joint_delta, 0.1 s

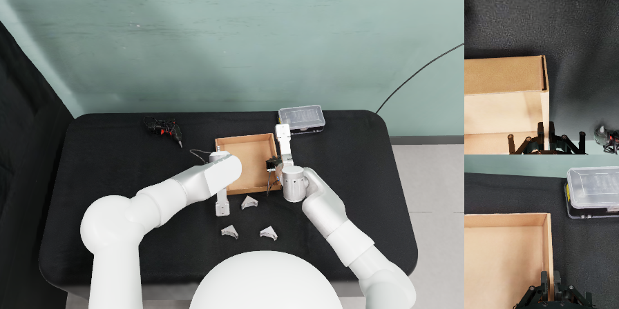R joints 48 18 -53 -67 70 38 -39, 640 -111 58, 70 7 -71, 10 -99 0, 8. L joints -87 8 119 -54 35 -16 -46, 622 85 55, 49 5 -87, -10 99 0, 6. Camera 36 39 1186, 48 0 -88, -1 -100 -1

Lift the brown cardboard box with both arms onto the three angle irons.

R511506519468522533472492 L480523462466508485466494
